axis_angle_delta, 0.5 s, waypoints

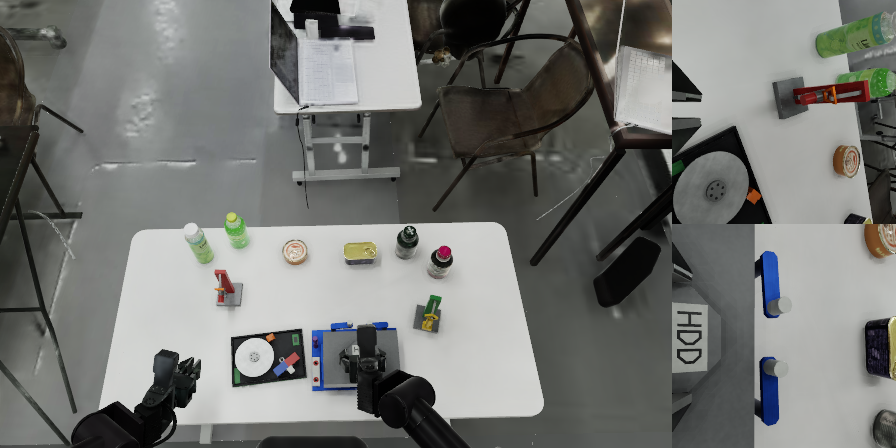R 443 -102 80, 60 5 -80, 6 -100 -2, 76. L 383 321 151, 72 -17 -67, -23 -97 0, 12. Camera 70 -49 1437, 49 2 -87, 3 -100 0

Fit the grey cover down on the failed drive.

right position: 0.5 0.3 -0.3; rotation: -0.60 0.80 -0.05 1.6; gripper: 3.5
left position: 0.0 0.0 0.0; rotation: -0.42 0.22 0.88 0.1; gripper: 1.3
